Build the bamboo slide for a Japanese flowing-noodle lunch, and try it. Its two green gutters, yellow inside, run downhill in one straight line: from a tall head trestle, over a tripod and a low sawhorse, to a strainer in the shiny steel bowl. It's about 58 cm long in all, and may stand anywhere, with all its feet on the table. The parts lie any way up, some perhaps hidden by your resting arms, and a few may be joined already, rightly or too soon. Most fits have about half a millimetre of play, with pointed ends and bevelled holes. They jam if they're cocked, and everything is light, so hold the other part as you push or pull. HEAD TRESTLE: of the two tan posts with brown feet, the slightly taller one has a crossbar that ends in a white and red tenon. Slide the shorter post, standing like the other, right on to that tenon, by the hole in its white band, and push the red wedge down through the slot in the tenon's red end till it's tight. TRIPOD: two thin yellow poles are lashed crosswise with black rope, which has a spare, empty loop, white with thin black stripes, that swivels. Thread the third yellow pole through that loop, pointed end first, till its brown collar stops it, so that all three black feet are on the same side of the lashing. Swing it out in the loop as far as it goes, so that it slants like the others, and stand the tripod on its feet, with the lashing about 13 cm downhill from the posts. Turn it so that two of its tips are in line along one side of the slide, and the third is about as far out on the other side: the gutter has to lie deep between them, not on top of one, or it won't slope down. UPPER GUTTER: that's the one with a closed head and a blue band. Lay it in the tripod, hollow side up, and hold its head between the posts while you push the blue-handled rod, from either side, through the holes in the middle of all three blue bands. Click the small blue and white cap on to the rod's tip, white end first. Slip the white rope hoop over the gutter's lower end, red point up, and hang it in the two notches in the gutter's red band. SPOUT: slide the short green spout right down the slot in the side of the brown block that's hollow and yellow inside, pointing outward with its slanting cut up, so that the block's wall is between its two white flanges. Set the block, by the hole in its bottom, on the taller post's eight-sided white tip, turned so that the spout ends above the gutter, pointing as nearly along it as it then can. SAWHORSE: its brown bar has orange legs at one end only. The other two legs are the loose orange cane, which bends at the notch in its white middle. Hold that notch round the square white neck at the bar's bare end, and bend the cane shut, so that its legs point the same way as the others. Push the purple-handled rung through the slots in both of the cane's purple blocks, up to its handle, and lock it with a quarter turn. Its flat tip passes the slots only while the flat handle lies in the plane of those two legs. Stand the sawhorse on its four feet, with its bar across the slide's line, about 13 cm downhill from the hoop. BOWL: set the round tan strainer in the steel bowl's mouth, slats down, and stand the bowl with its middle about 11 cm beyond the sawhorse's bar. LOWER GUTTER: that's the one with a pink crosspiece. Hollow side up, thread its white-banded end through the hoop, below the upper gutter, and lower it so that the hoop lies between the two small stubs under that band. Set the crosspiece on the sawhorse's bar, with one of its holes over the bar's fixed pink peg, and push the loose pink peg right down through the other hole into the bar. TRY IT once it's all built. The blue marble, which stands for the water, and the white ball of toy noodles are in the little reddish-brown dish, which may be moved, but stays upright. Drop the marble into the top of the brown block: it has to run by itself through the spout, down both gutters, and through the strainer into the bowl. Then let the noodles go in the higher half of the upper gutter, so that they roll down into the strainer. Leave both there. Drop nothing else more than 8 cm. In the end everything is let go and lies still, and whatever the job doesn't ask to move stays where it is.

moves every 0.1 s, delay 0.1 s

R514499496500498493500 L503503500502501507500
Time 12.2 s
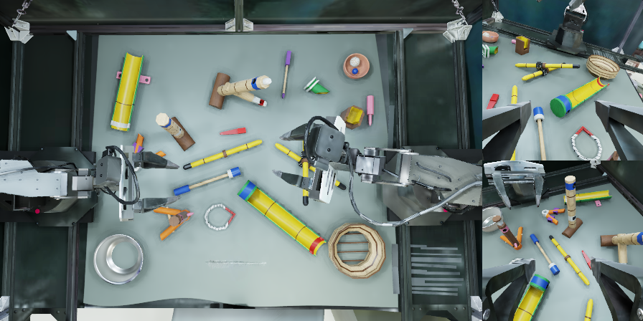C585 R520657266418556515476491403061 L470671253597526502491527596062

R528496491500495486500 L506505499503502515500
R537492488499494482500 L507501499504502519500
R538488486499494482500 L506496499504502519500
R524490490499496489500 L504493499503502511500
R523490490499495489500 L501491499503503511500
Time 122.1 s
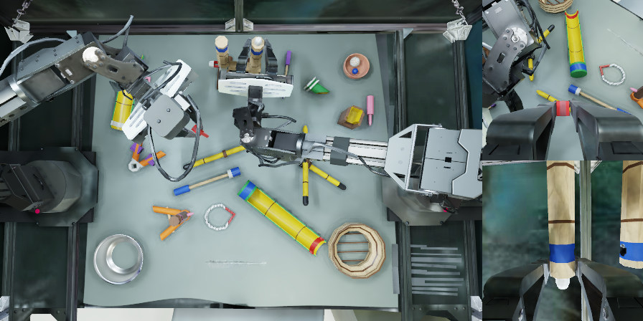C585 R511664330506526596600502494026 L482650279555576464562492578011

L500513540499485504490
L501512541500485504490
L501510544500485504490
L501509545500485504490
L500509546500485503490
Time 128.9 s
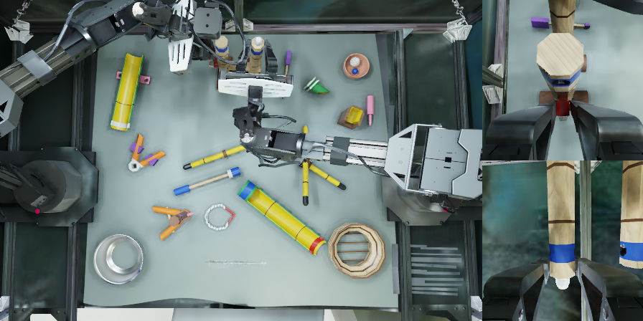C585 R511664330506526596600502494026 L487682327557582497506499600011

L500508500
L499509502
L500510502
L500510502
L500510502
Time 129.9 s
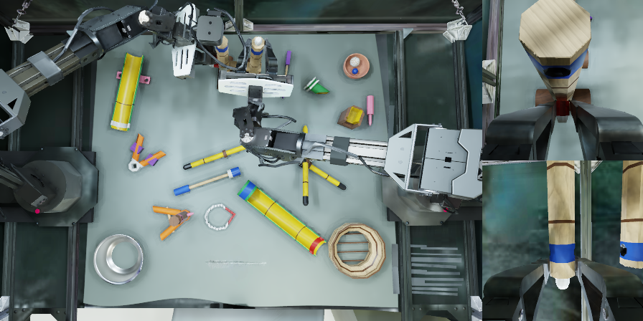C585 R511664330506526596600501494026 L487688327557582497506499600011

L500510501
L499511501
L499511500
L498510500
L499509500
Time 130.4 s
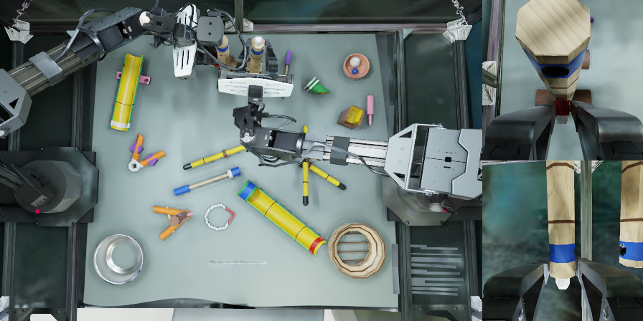C585 R511664330506526596600501493026 L488689327558581498506498600011

L498510500
L498510500
L498510499
L498510500
L498510501
L498510500
L498510500
L498510500
L498510500
L498510500
L498510500
L499506500
L499502500500500500490
L499503500500500500516
L499503500500500501516
L499502500500500501513
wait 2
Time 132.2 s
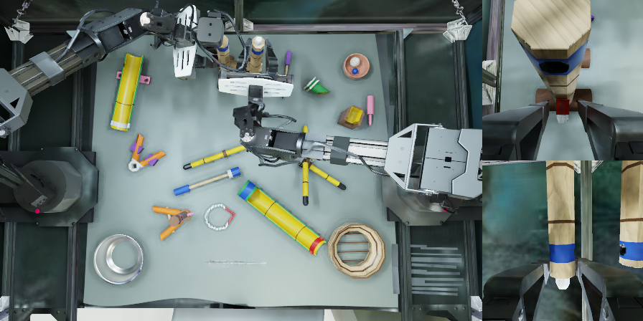C585 R511664330506526596600502493026 L488690327558581498506498600026

hold
hold
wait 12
L494489501
L488478501
L483470503
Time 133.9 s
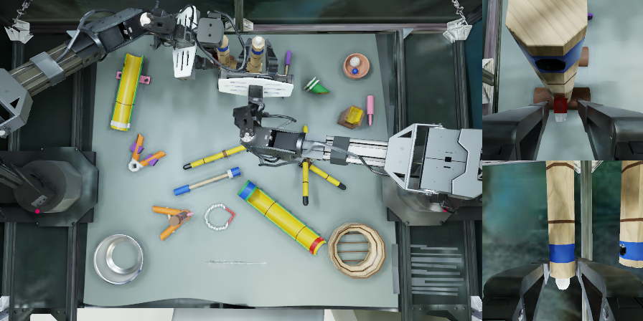C585 R511664330506526596600502493026 L487689326557582496507499600026

L479467505
L485476505
L492486504
L497493502
L498494501
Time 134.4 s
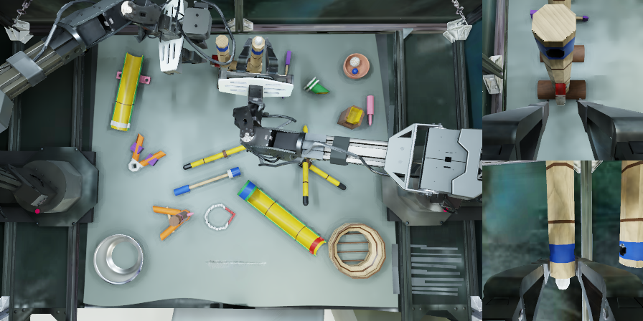C585 R511664330506526596600502493026 L482682327557582497507499600026

L498494501
L499494501
L499494501
L498494501
L498495501
L499494501
L499494501
L499494501
L499494501
L498494502
L498496501
L499498501
L499498501
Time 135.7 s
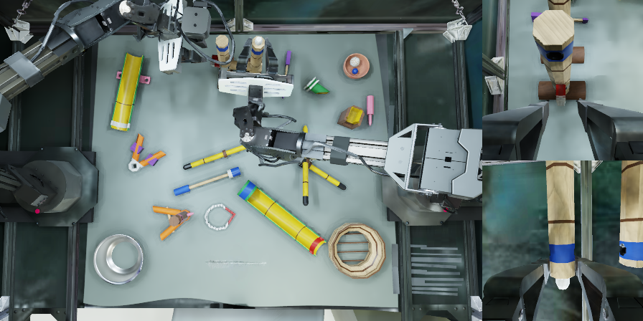C585 R511664330506526596600502493026 L482680327558582498506498600026

L499499501
hold
L499499501
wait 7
R500499500500500500516
R500500500500500500516
R500500500500500499514
hold
hold
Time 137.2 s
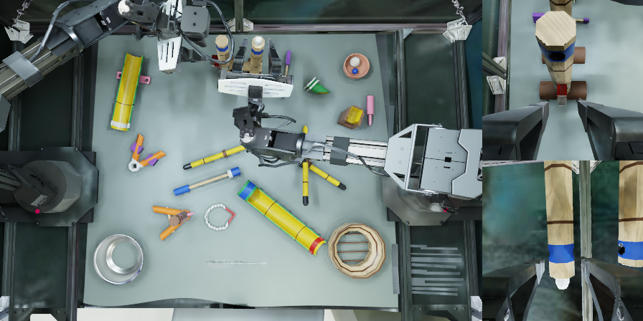C585 R511664330506526596600503493040 L482680327558582498506498600026

hold
hold
hold
hold
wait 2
R500497490
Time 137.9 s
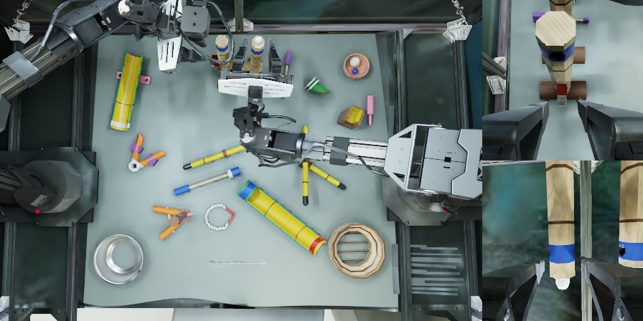C585 R511664330506526596600501493040 L482680327558582498506498600026

R499493480
R499493470499500501500
R500492466
R508498465493499504500
R516504464488499506500
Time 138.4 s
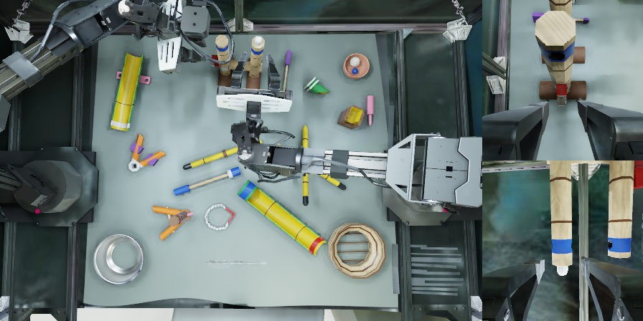C585 R511664318506529596600501493040 L482680327558582498506498600026

R515504475490499505500
R516508476489499506500
R519513473486499506500
R517512474486499506500
R518512471486498507500
